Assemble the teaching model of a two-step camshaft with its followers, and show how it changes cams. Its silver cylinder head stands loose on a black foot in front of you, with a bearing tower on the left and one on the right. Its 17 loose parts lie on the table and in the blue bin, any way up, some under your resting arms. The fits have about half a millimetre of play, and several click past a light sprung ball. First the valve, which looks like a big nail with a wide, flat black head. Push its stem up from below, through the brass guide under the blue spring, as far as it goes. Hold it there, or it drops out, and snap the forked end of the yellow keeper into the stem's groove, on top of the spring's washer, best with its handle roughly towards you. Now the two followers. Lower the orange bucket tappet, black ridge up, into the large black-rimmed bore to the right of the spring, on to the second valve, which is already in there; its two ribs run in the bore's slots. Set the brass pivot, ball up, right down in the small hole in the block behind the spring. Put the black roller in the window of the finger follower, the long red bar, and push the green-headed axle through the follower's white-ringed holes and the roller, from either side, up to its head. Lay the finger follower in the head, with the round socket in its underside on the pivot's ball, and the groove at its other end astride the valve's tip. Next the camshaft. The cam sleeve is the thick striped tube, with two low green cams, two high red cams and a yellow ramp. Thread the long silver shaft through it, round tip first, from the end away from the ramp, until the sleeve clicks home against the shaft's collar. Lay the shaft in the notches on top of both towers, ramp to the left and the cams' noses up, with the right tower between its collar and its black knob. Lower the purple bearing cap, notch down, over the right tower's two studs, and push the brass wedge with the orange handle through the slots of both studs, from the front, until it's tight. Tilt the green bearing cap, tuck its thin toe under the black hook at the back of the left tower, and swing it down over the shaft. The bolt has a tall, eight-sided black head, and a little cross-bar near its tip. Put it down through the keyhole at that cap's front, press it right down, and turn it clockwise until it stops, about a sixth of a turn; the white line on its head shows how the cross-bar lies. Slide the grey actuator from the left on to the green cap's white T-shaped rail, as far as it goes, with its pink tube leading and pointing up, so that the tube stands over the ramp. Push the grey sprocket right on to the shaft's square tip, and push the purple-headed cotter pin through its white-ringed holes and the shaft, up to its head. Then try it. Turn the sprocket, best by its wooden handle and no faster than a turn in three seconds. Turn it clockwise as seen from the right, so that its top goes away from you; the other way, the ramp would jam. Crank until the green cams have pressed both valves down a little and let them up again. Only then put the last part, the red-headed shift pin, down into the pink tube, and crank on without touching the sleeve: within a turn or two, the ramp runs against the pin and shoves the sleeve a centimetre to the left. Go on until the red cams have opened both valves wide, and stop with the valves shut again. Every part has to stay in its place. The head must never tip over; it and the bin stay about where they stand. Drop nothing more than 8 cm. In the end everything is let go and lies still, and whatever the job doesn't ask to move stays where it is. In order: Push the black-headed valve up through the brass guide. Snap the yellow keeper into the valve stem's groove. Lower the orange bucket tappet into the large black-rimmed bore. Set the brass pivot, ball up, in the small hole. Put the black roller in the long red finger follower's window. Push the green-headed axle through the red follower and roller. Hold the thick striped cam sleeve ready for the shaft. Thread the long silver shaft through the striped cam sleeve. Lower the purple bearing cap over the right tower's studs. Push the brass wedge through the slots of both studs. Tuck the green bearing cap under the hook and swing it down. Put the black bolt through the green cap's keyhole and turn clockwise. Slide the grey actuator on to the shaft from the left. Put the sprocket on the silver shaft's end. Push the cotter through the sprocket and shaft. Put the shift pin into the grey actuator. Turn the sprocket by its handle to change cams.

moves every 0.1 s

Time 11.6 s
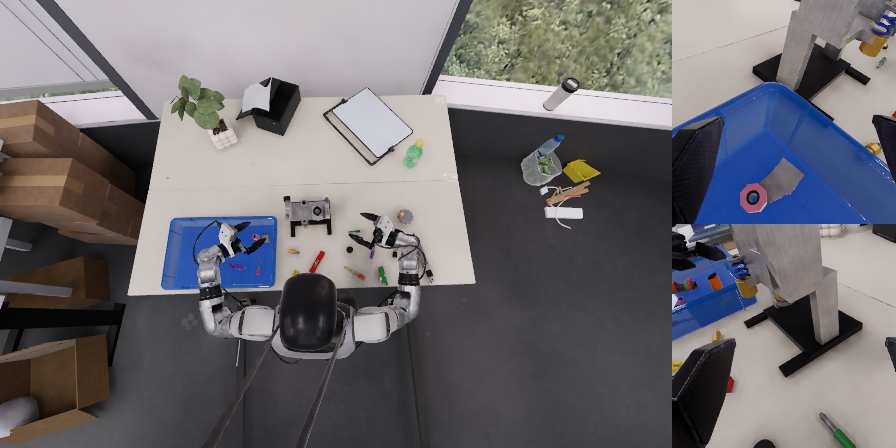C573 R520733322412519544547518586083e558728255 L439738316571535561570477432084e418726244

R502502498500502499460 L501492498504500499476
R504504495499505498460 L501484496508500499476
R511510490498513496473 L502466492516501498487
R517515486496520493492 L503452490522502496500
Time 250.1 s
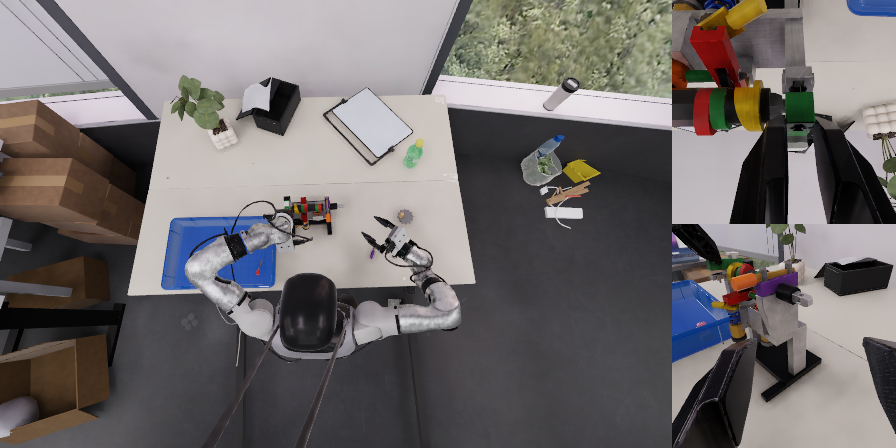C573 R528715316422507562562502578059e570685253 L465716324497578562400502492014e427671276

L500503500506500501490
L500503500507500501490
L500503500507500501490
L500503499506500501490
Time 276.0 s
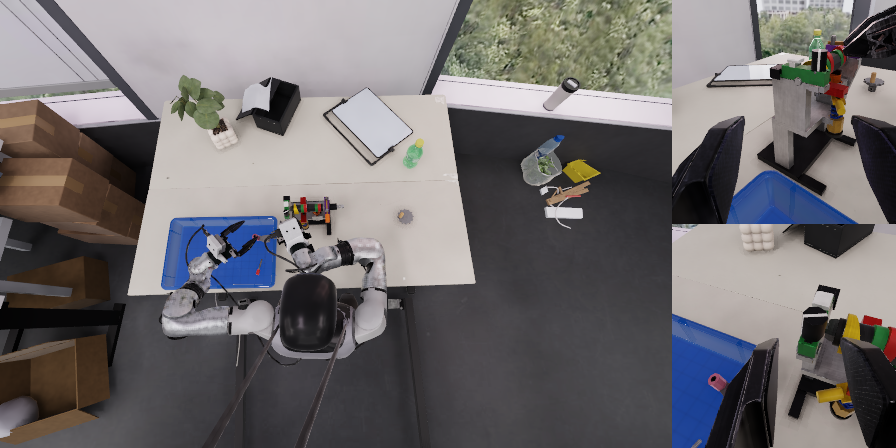C573 R467709317463540584591499541034e528703292 L440713310574505567567502426058e410684248

R505500496 L516485511508505500487
R509493496495499514525 L531468519515509500493
R512485496491496529525 L541456522521512499500
R523475504494495539514 L549446518524514497500
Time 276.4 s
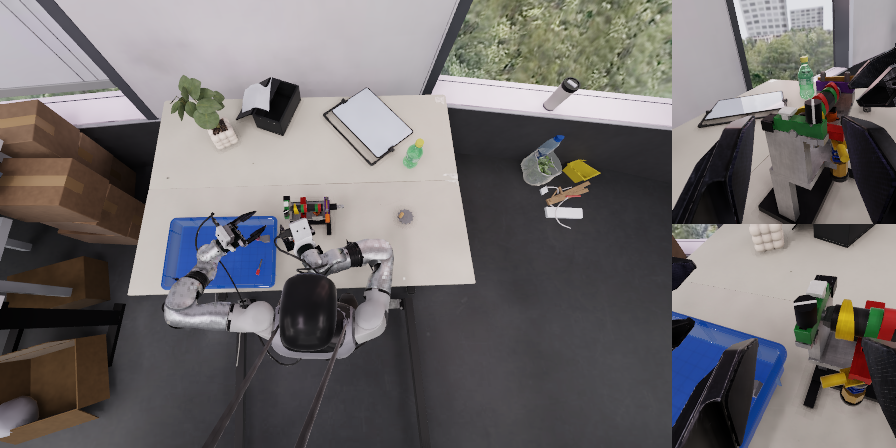C573 R471709316454540579589520542058e536703290 L451703316581493558559514420048e411684254

R531463510501496541500 L549441513526513494500
R540464515507499535500 L546436505526512490500
R542466514511499529500 L544433498527512487500e507503524
R546471515514501521500 L537427489527511483500e507504520
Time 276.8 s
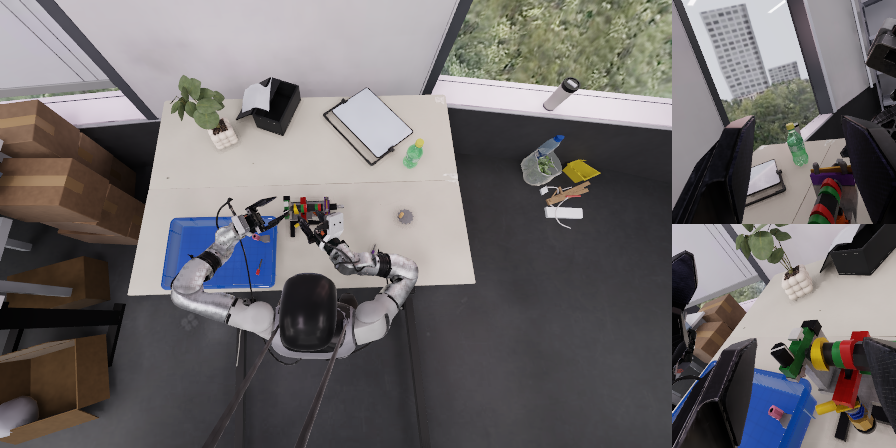C573 R485701320442516580574551544059e555711278 L468684318586469540549529418048e414684264

R548476514515503516500 L532421482528511481500
R547481510516502511500 L523414474530510478500
R548484508517502508500 L515419470528509477500
R548490506518502502500 L502422467527507475500
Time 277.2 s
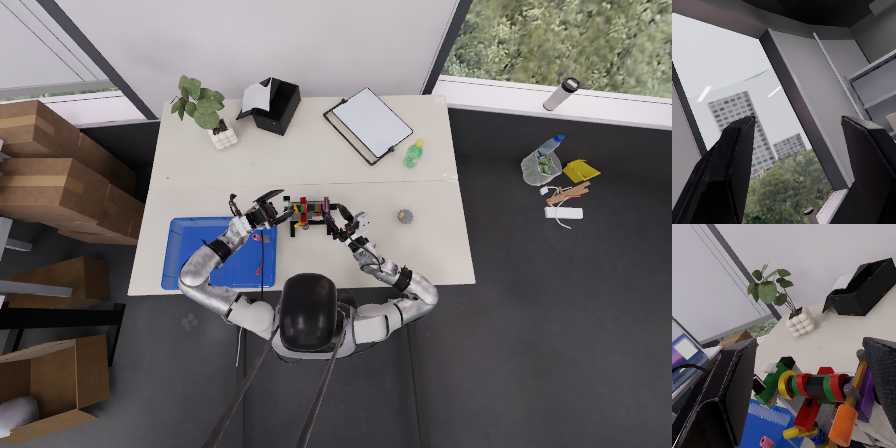C573 R502697323442496582568553551059e567711261 L476658311577439516549542423048e417684271

R548492504518502500500 L493423465527506473500
R547498500518500494500 L480426463526504471500
R546503498518499490500 L472430461525503470500e509499511
R541511493518495483500e506487470 L459436460524500467500e507501509
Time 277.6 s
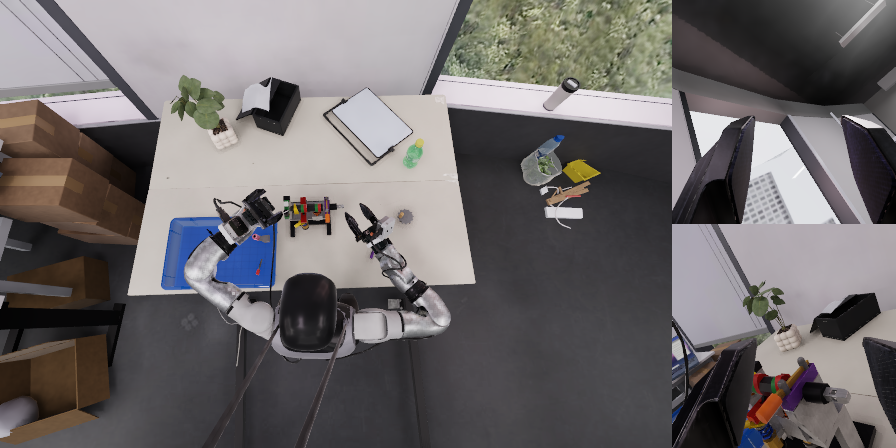C573 R518700323441485579570540559059e571706248 L470635300552415493561543433048e421682276

R538518490517493478500e504489476 L453440458525499466500
R529529485512488471500 L447450458524497466500
R521536482507485468500 L442459463522496466500
R513525488503489478500 L460477475514497478500e505500505
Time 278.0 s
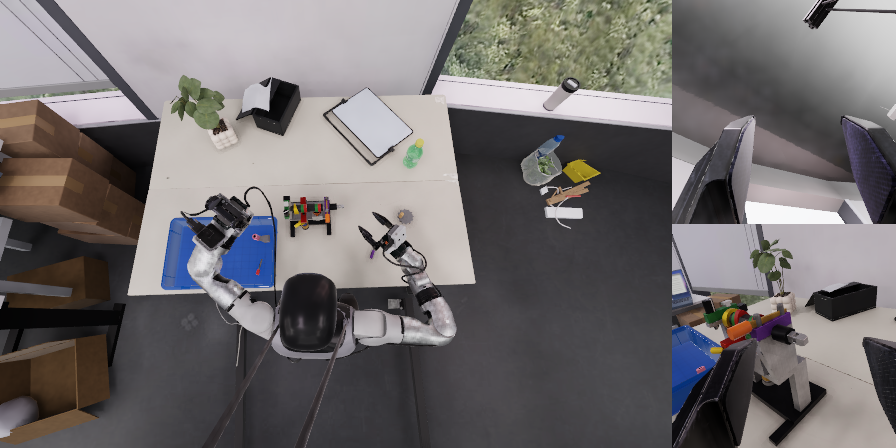C573 R526709317427496568568511573059e572702242 L452619288517406471578531445048e423681278

R508512495501495489500 L481489487507499490500e503503504
R504503500500499496500 L495496494503500497500
R503502501 L500496495
R503502501 L501498497
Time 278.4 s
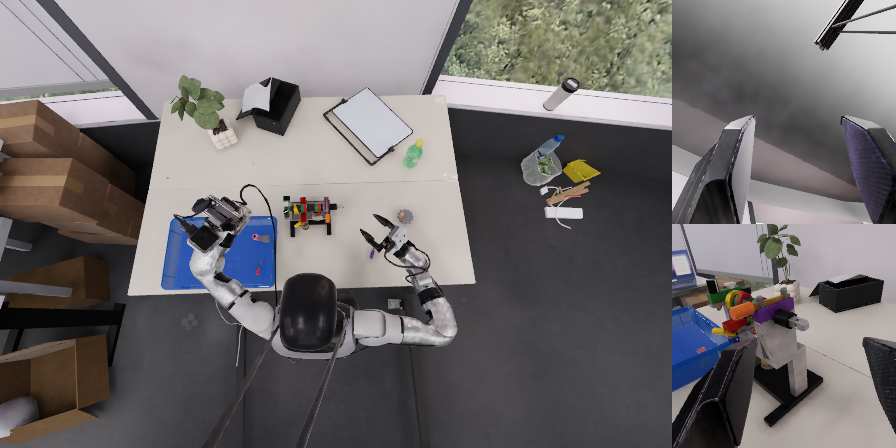C573 R527711317425499566566507575059e572701242 L449618287511406468580528446048e424682279

R503503500 L501498497
R502502500 L501498498
L500499498
L500499500
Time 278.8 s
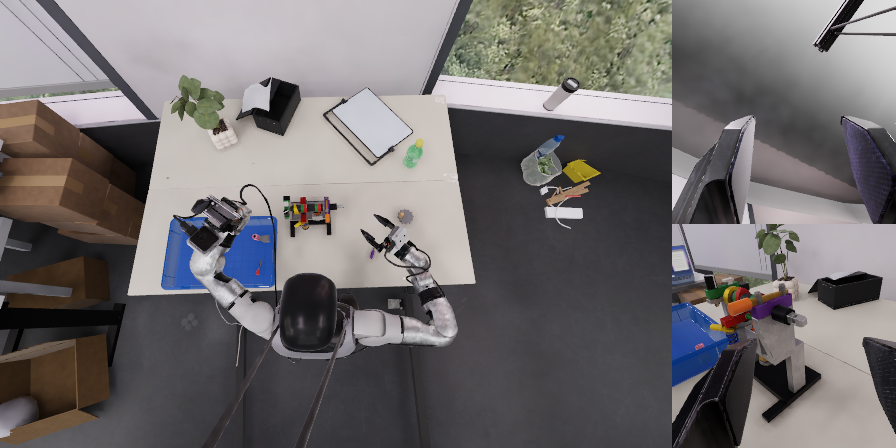C573 R528711317425500566566506575059e572700242 L449617286511406467580528447048e424681279

hold
R501507498499497496500 L475494490505497487500
R501514496499494491500 L449489481510494473500
R501512496499495492500 L434493477512492465500
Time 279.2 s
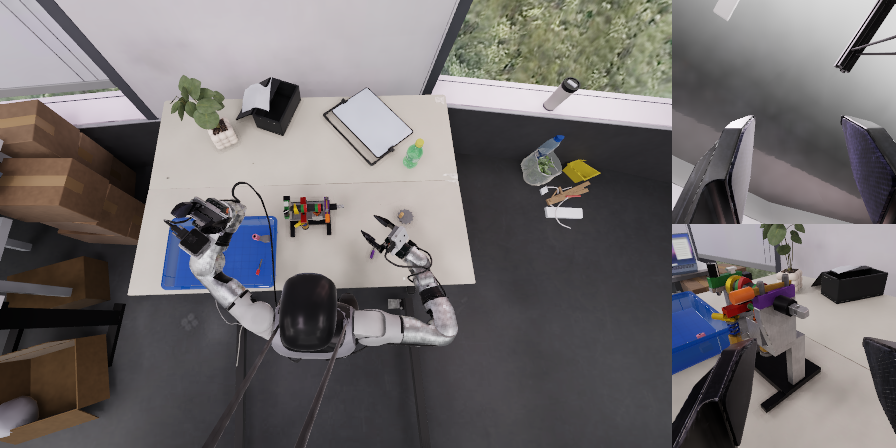C573 R528713316423505563563502577059e572700242 L439614283494408462586515451048e424681279

R501508497498498496500 L430499479511491463500e504506507
R500503499 L433508483508491464500e504512509
L430513485505491462500
L431522488502491461500
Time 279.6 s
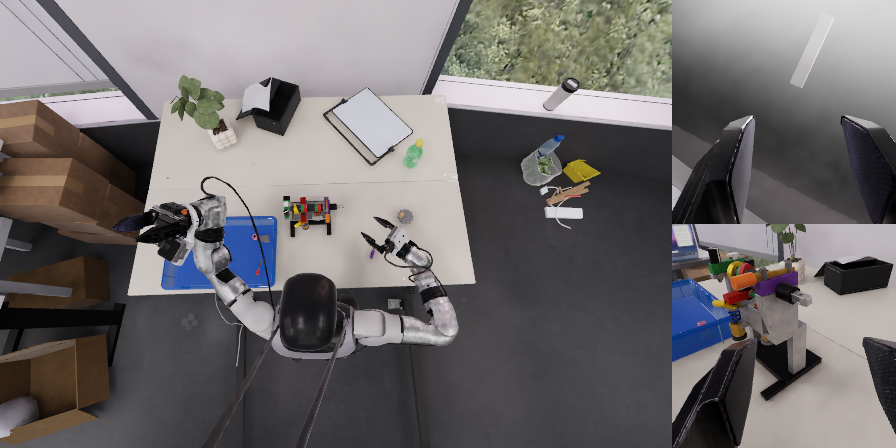C573 R528715316422507562563502578059e573699242 L414617277458423453588477459048e426683281

L432529492500491460500
L436538499496493460500
L439543503494494460500e503514506
L445548507491496460500e502518505
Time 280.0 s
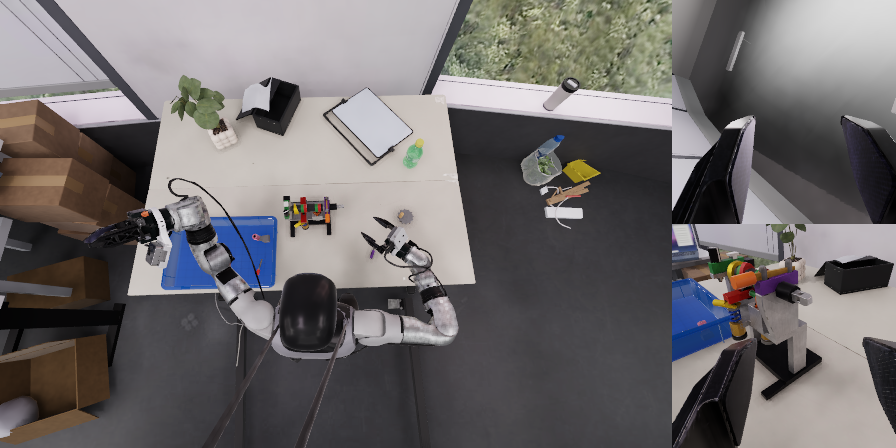C573 R528715316422508562563502578059e573699242 L391631278428450452568434468048e425687282

L447552510489499460500
L455555512487500462500
L461558517486503463500
L470560522484506465500
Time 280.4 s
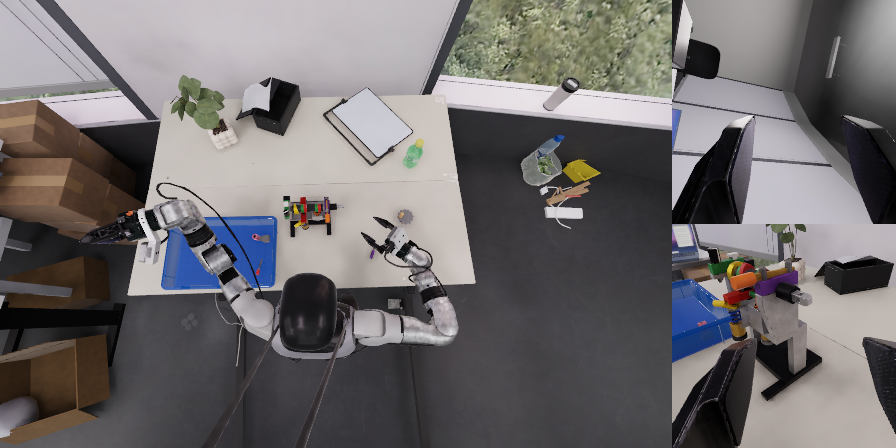C573 R528715316422507562563502578059e573699242 L374652283410484460526405480048e425693282

L475562525483508466500e505521505
L483564528483511467500e509523507
L487565529483513467500
L497561525483514470500
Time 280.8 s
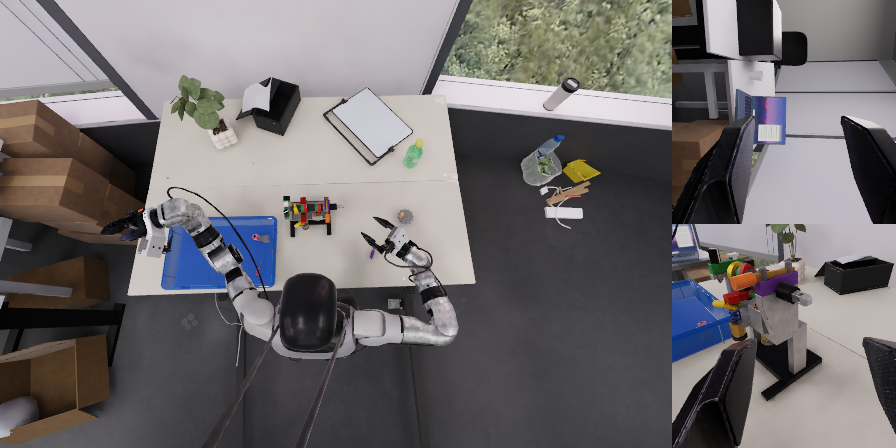C573 R528715316422507562563502578059e573699242 L367677293406518472481402501048e428701284

L505562530483517470500
L515562532483520472500e518525507
L520560532483521473500e522522508
L526559530483522474500
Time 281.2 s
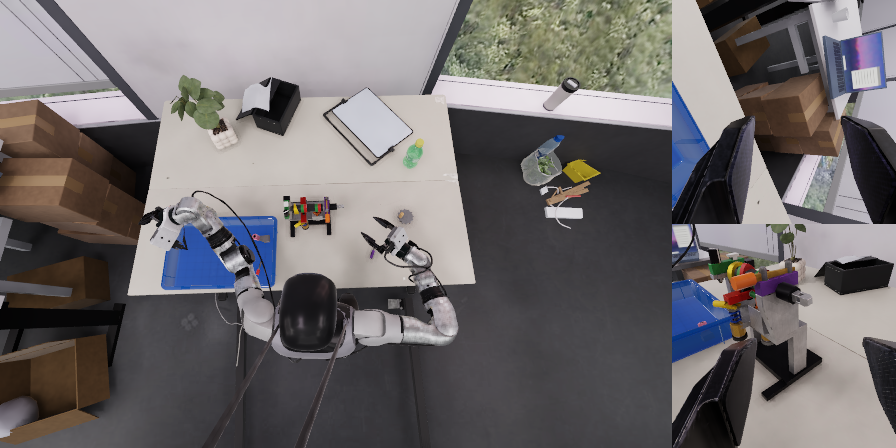C573 R528715316422507562563502578059e573699242 L372702306414550488449420530048e434710286

L526552523483521477500
L538550526484524477500
L547547524484526478500e538514509
L553543519485527479500
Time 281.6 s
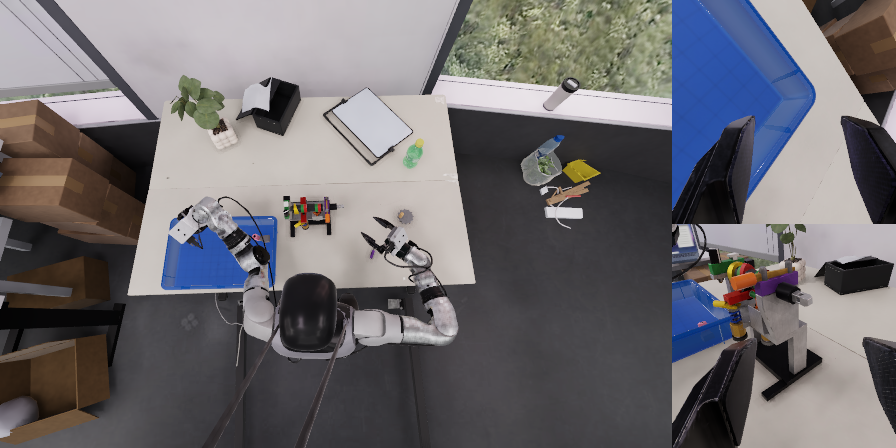C573 R528715316422507562563502578059e573699242 L388724315434575499440449562048e444716287

L549535511485525482500
L553533509486527483500
L556529507486527484500
L559524501487528485500
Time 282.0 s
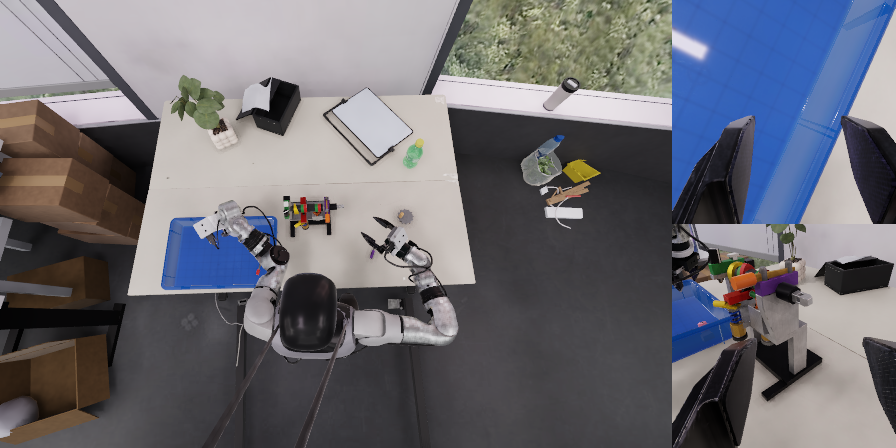C573 R528715316422507562563502578059e573699242 L409740318457590502456477587048e459717288

L560520496487528486500
L556516492489526488500
L550512492491523490500
L534505494494517494500
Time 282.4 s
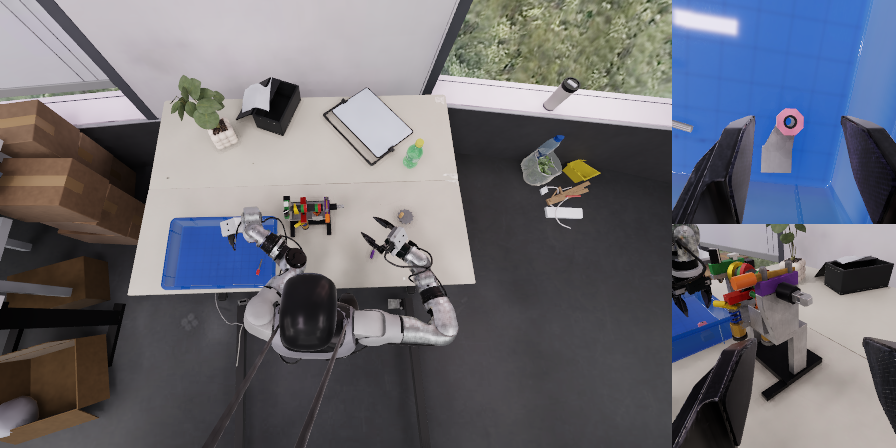C573 R528715316422507562563502578059e573699242 L431749315476597498482498598048e472715286

L521501498497512498500
L506495501500506501500
L500491504502503503500e505494501
L496489505503501504500
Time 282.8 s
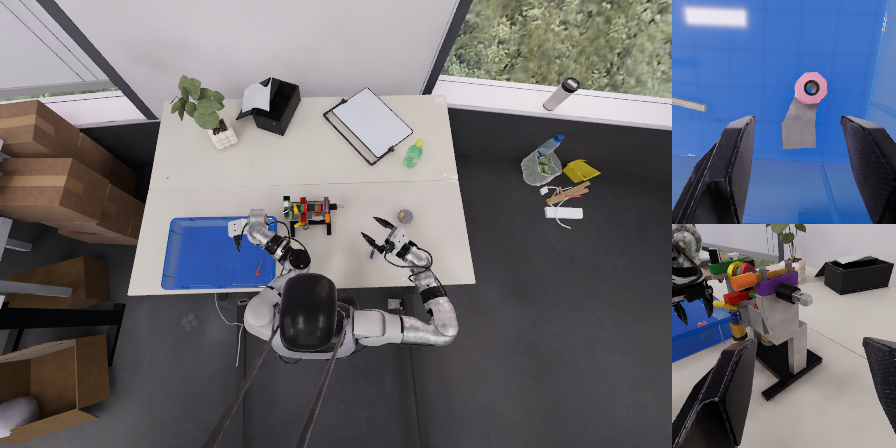C573 R528715316422507562563502578059e573699242 L435751314481598496489502599048e475714285

L496490506503500505500
L495491505503501505500
L495490506504501504500
L496491506503501504500
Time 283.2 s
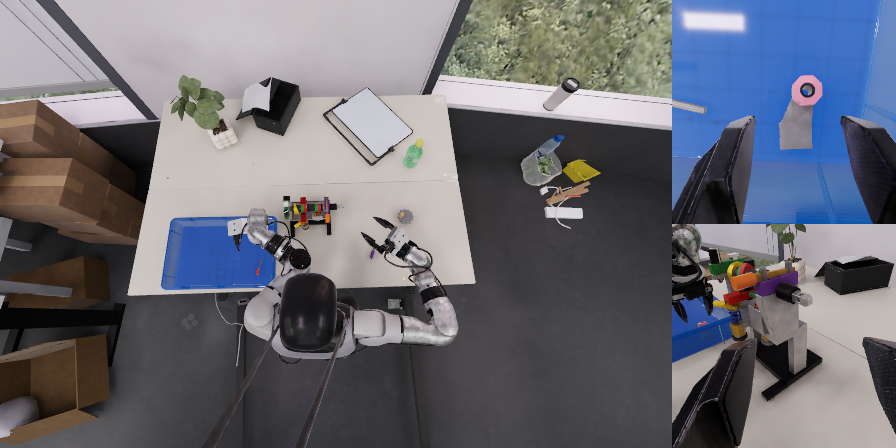C573 R528715316422507562563502578059e573699242 L435750314478598497490501599048e476714285

L498494504502500502500
L499496503
L499498501
hold
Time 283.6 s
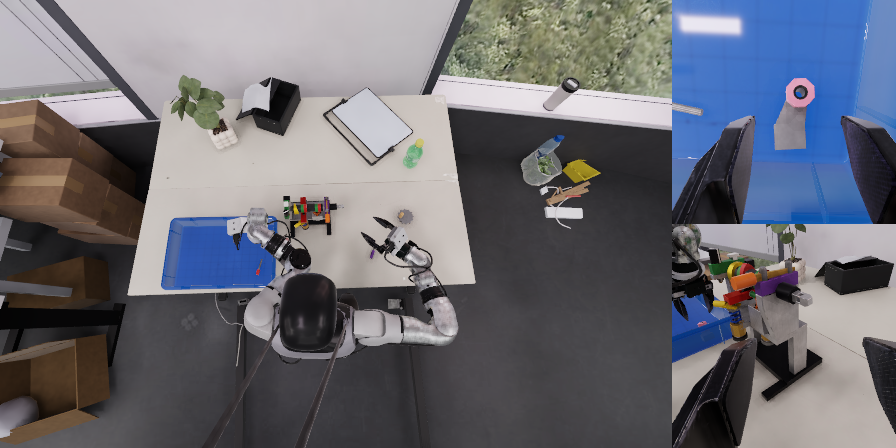C573 R528715316422507562563502578059e573699242 L434749315477597498489499599048e476714285

hold
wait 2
L496511501
L492521503499500501500
L491526501
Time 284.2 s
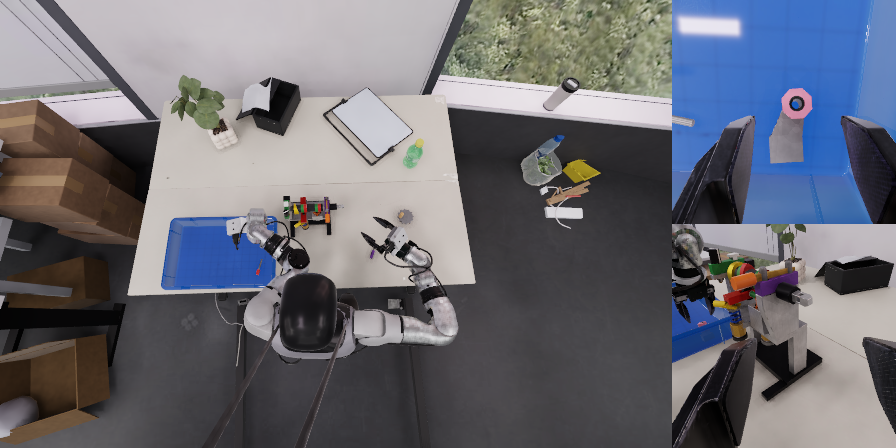C573 R528715316422507562563502578059e573699242 L432752316476597498490499599048e474715285

L494524500
L496518500e500499500
L497514499e501496502
L498511495
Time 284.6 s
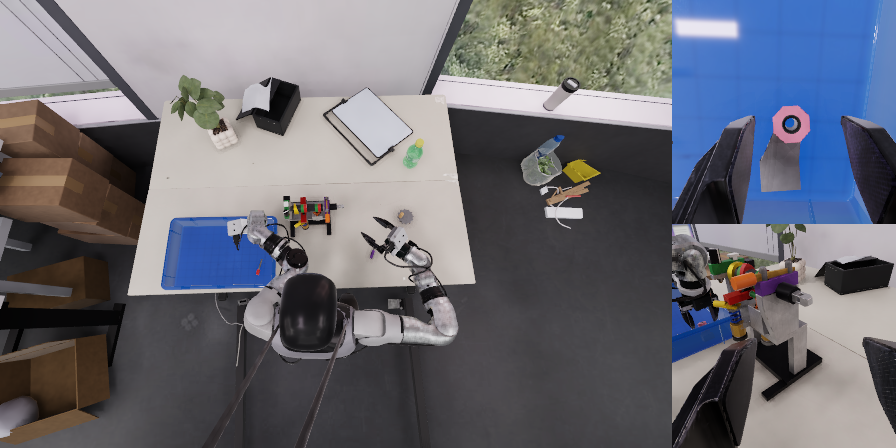C573 R528715316422507562563502578059e573699242 L431758317476597499490499600048e473716285

L499507496
L499504498499499500460
L500503498499499500460
L500502498500499500474
